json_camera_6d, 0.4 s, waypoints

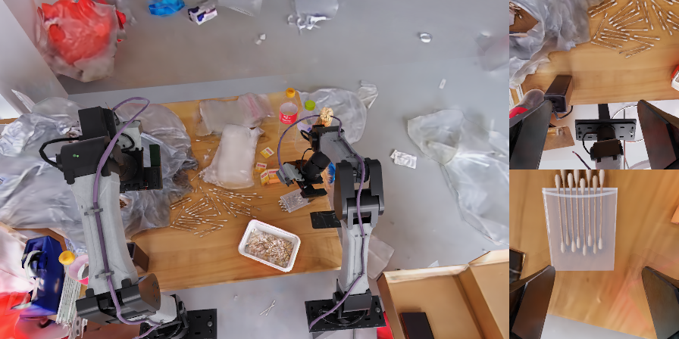R 162 67 1059, -43 65 63, -42 -76 50, 87. L -275 40 755, 0 10 100, 100 -7 1, 87. Camera 953, -2 -55 -84
{"right": {"position": [0.162, 0.067, 1.059], "rotation": [-0.798, 0.051, -0.600, -0.421, -0.760, 0.495], "gripper": 0.087}, "left": {"position": [-0.275, 0.040, 0.755], "rotation": [-0.075, -0.992, 0.098, 0.997, -0.075, 0.009], "gripper": 0.087}}

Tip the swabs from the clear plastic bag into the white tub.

{"right": {"position": [0.160, 0.070, 1.054], "rotation": [-0.800, 0.033, -0.599, -0.418, -0.747, 0.517], "gripper": 0.087}, "left": {"position": [-0.275, 0.040, 0.755], "rotation": [-0.075, -0.992, 0.098, 0.997, -0.075, 0.009], "gripper": 0.087}}
